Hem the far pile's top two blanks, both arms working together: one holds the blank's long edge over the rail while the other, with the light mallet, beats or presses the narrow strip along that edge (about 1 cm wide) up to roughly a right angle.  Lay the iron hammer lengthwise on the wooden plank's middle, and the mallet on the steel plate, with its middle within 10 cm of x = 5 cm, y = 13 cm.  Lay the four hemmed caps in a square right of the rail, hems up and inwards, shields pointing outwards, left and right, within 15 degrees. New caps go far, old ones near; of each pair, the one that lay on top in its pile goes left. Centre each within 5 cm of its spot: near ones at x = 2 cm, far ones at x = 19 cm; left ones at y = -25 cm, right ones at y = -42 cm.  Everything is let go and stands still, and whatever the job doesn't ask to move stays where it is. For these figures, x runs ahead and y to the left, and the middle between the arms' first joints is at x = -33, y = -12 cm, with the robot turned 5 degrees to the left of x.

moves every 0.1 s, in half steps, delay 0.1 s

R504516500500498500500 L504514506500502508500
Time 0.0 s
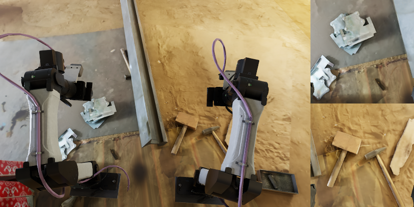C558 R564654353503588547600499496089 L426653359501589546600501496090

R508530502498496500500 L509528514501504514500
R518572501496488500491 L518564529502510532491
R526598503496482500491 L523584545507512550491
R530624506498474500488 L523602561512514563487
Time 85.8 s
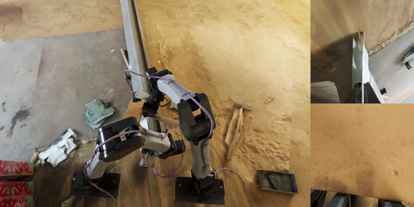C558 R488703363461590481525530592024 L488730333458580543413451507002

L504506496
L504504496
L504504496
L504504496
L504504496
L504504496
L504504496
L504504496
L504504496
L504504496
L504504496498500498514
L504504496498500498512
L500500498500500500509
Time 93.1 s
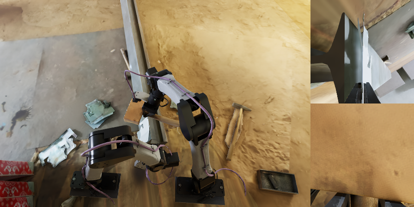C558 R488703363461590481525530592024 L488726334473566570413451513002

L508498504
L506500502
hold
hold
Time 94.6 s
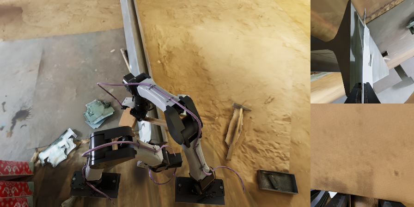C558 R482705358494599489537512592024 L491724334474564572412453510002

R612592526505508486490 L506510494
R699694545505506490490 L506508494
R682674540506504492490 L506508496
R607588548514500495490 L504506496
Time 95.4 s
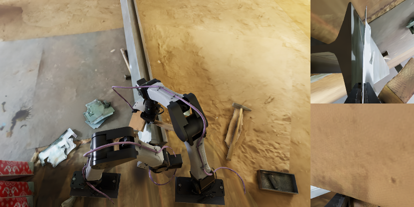C558 R488712361492599490538512592025 L491724334474564572413452511002

R520470471495512478490 L504504498
R561506477487514475490 L504504498
R548504491495512480490 L504504498
R526500499499508488490 L504502498
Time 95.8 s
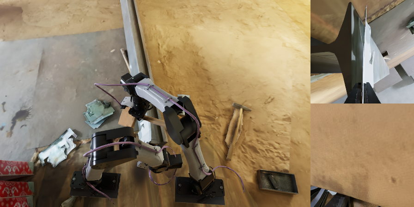C558 R482704359497600492539509592025 L491724334474564572413452511002

R514500497502504492490 L504502498
R508498500 L504502498
L504502498
L504502498
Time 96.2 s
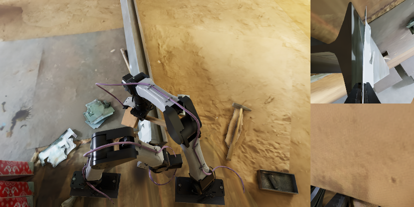C558 R485704358501600492542507590025 L491724334474564572413453511002

L504502498
L504502498
L504502498
L504502498
R502498500492496508490 L504502498502502496499
R506498502487492515490 L506500500
R516498503472482532490 L506498500506504496499
R522500505459474546490 L508496500508504496499
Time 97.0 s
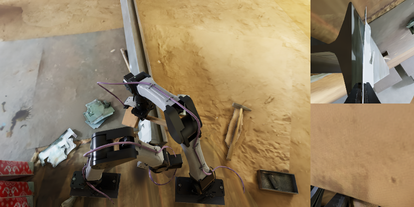C558 R486704359499599489541510591025 L491724334474564572413453511002

R518500501459474546490 L508496500508504496499
R504502496462474542490 L508496500506504496499
R485498487476478531490 L508496502506504498499
R473492477483482525490 L506496502506504498499
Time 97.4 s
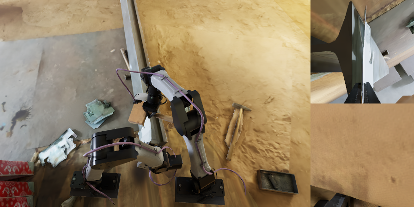C558 R494706363485595473532530590025 L491724333475563573412453510002

R548606493487488519490 L506496502506504498499
R625724515491492515490 L506496502506504498499
R617706516493496510490 L506496502506504498499
R568626532505496512490 L506496502506504498499
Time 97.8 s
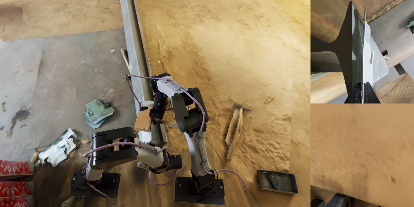C558 R501719359479590463527542587025 L491724333475563573412453511002

R500500500500500500490 L500500500500500500499
R500500500500500500490
R500496502503498488490
R502500502503498490490
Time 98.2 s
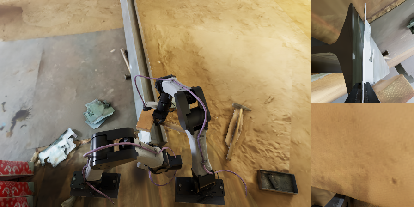C558 R502721359474589462526544586025 L491724333475564573412453511002

R502500502502498494490
hold
hold
R492486500502498496490
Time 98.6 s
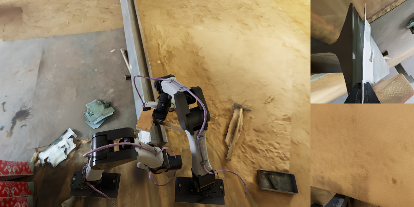C558 R502721359476589462526543586025 L491724333475564573412453511002

R480470501504496496490
R456436500506494496490
R432402500506494500490
R431398492502496502490
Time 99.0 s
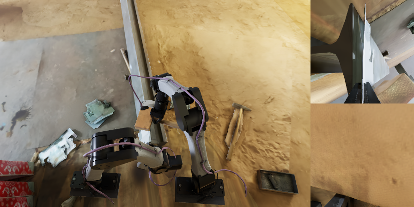C558 R499717361481592466526538589025 L491724333475564573412453511002

R447414483498498502490
R478448473490502501490
R497470476488504501490
R501480482490502503490
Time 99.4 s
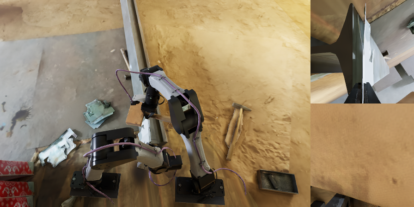C558 R490707362483594469523534591025 L491724333475564573412453511002

R495482488494502504490
R494484492496502506490
R494484494496502506490
R492484494496500506490
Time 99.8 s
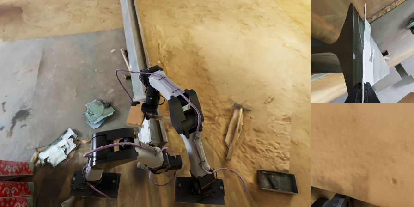C558 R491707361484593467524536590025 L491724333475564573412453511002

R492484494498500506490
R492488496498502506490
R494494496
R496494496
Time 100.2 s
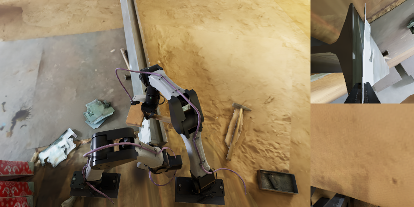C558 R491705360483593467524537590024 L491724333475564573412453511002

R498496498
hold
hold
hold
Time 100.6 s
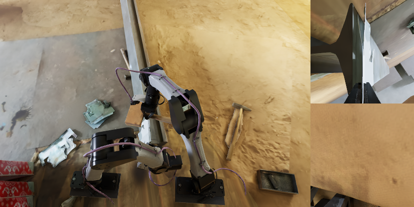C558 R490705360481592466524537590024 L491724333475564573412453511002

hold
hold
R502504500
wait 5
R504502502499498510490 L502498500502500498499
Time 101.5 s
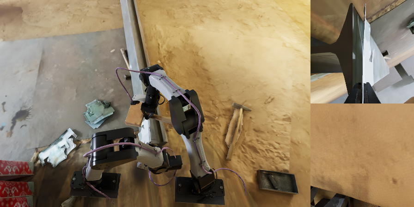C558 R490705360481592466524537590024 L491724333475564573412453511002

R510504503497498520490 L504498502
R520506505492498542490 L508498502506502492499
R529504512491498563490 L512498503509504487499
R521498517496498564490 L514498503511504485499
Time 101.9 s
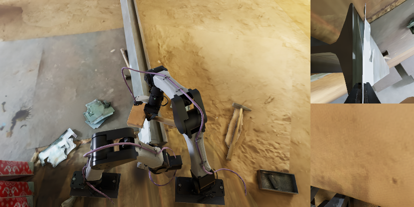C558 R494706359472588462522545587024 L491724333475563573412453511002

R507496516499494558490 L514496503511504485499
R487490511504492542490 L516496503509502485499
R474490501504490530490 L516494503507502486499
R514628505501492520490 L516494503507502486499
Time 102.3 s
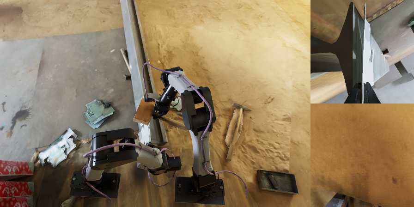C558 R499707361453579461513550586024 L491725333476562575412454511002

R559764513501494512490 L516494503507502486499
R557750513498496508490 L516494503505502488499
R541678518504496504490 L516494503505502488499
R485464513517490489490 L516494503505502486499
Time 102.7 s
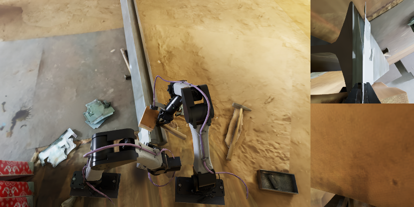C558 R503727360441568457507558581025 L491725333477561575412454511002

R444324501517486479490 L516494503505502486499
R448332501517488481490 L516494503505502486499
R460366494506496492490 L516494501505500488499
R499452476490502493490 L516494501503500488499
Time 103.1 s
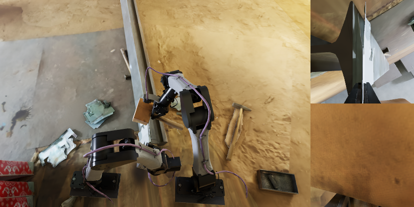C558 R495708364447577464503544590024 L491725333477561576412454511002

R519518477477506489490 L516494503503500488499
R513530485481504491490 L516494503503500488499
R509530489486502493490 L516494501503500488499
R508526492488500495490 L516494501503500488499
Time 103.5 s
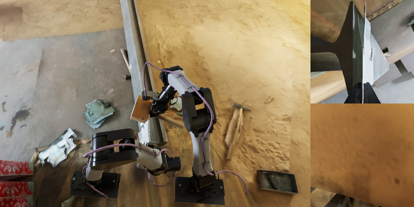C558 R495703362447576463505547588024 L491725333477561576412454511002

R506516496494500496490 L516494503503500488499
R502504498 L516494503503500488499
L516494503503500488499
L516494501503500488499
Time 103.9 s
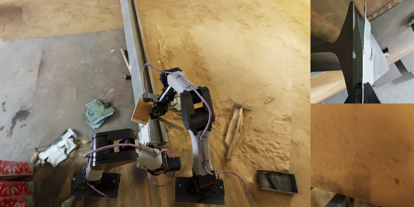C558 R496706361449576460507550586024 L491725333477561576412454511002

L516494501503500488499
L516494503503500488499
L516494503503500488499
L516494501503500488499
R500496500 L516494501503500488499
L516494501503500488499
R500496500 L516494503503500488499
R506498502501500514490 L516492503505502488499
R512500505499500526490 L518490503509504487499
R516502507500502538490 L518488503511504487499
R513500511501502548490 L520486503513506487499
R498500506500500540490 L518486503511504487499
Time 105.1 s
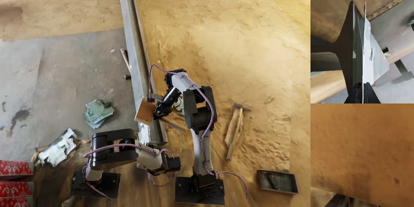C558 R500707361443571459504552585024 L491725333477561576412454511002

R486498505502498530490 L520488505511504487499
R496636506499498520490 L518488505509504487499
R508776506499498514490 L518488505509504487499
R510760505499498510490 L518488505509504487499
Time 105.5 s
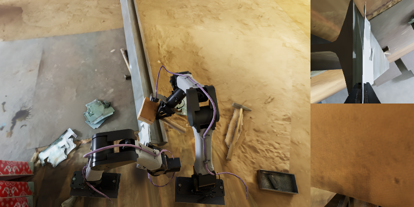C558 R501714361435564459498553585024 L491725333478560577412454511002

R509672512508500508490 L518488505509504487499
R500500500500500500490 L500500500500500500499
R500500500500500500490
hold
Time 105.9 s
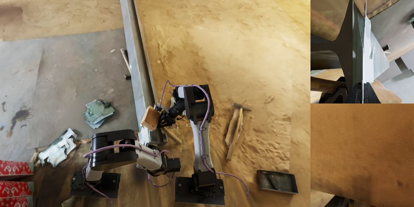C558 R502730360427553457497561579024 L491724333478560577412453511002

hold
R498492500
R496480500504498498490
R492448502508496494490
R488414505512494491490
R482386507516492491490
R480372505514492491490
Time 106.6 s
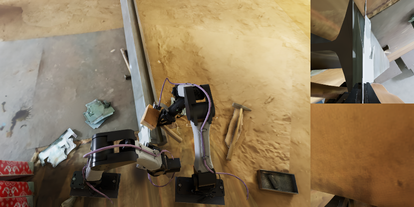C558 R502725360429557458497557582024 L491724333478560577412453511002

R486396505510494491490
R492424498504496494490
R498458494500498494490
R498476494
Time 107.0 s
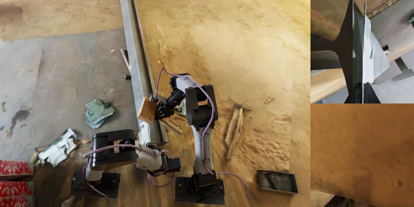C558 R500711362432562460496552586024 L491724333478560577412453511002

R496482496
R494480500
R494480500
R494480500
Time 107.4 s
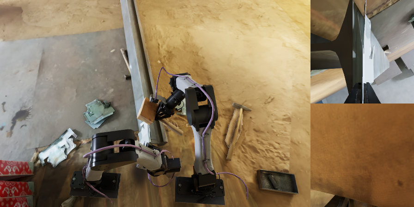C558 R500711361434562459497553585024 L491724333478560577412453511002

R494480502
R496484504
R498490504
hold
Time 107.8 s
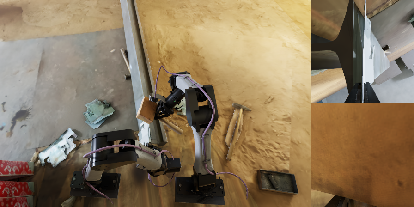C558 R499708361434563459497552585024 L491724333478560577412453511002

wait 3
R504504500500500498490 L504500500502500496499
R506508500502500494490 L508498502504502492499
R506508500502500494490 L512496501505502490499
R506506500 L516496503507504486499
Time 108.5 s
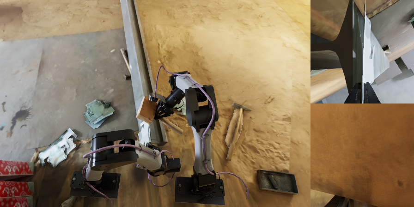C558 R499708361434563459497552585024 L491724333478560577412453511002

R504504500 L516496503507504486499
R502504500 L516496503507504486499
R514642501 L516494503505502488499
R524782503 L516494503505502488499
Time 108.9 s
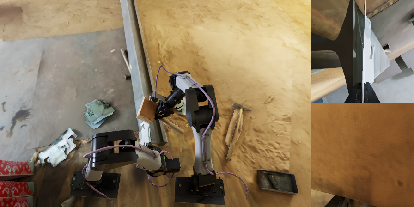C558 R500709361435564460498552586024 L491725333479559578412454511002

R524766503 L516494503505502488499
R518694505 L516494503505502488499
R505466510517494489490 L516498501503502488499
R486320503519488483490 L516498501503502488499
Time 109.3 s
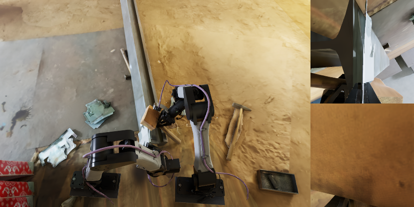C558 R502730361428556459499558581024 L491724333479558579412454511002

R486328503517490483490 L516498501503502488499
R490366499506496494490 L516498501503502488499
R505458486492502496490 L516498501503502488499
R511526473478502493490 L516498501503502488499
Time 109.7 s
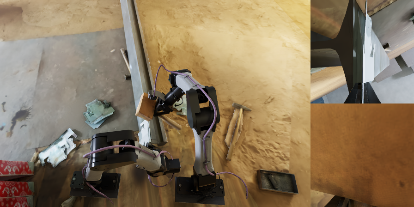C558 R498704364434567465496543590024 L491724333479558579412454511002

R511538481480502493490 L516498501503502488499
R507536488486502495490 L516498501503502488499
R506530492490502497490 L516498501503502488499
R504516496 L516498501503502488499
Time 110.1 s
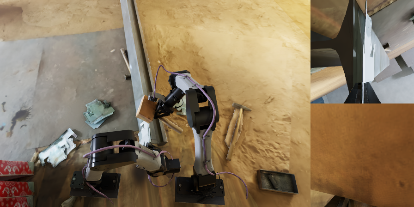C558 R499707361436565460498550586024 L491724333479558579412454511002

R502504504 L514498501503502488499
R500500506 L514498501503502488499
R500500506 L514498501503502490499
R498500506 L514498501503500490499
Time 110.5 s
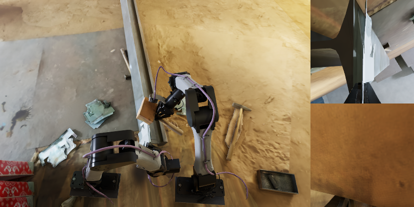C558 R500709360436565459499552585024 L491724333480558579412454511002

R498500504 L516498501503500490499
L516498501503500488499
L516498501503502490499
L514498501503502490499
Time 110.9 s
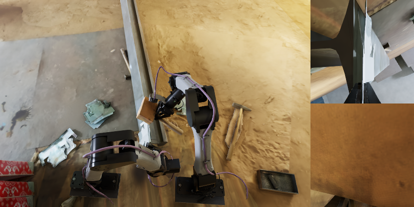C558 R500709361436565460499551586024 L491724333480558579412454511002

L516498501503500490499
L514498501503500490499
L516494501503502490499
L516490501503502490499
L516486501503502490499
L518480501504502492499
L518482503503500490499
L520484503503500490499
L520484503503500490499
L520484503503500490499
L520486503503500490499
L520486503503500490499
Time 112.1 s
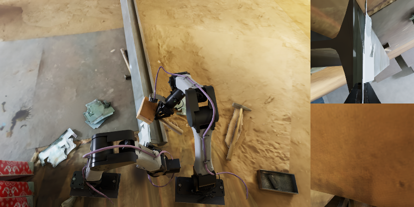C558 R500709361436565460499551586024 L491724333479558579412454511002

L520486503503500490499
L520486503503500490499
L520486503505500490499
L520486503505500490499
L520486503505500490499
L520486503505500490499
L520486503505500488499
L520486503505500488499
L520486503505500488499
L514488501503500490499
L510488501504500492499
L500490500502500496499
L490490497500500500499
L494484498502500496499
L498478498502502494499
L498478500504502494499
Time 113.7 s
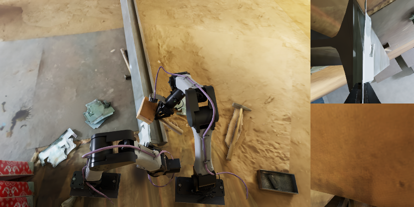C558 R500709361436565460499551586024 L492723333480559578412455511002

L498482500504502496499
L496488500
L494490500
L496490500
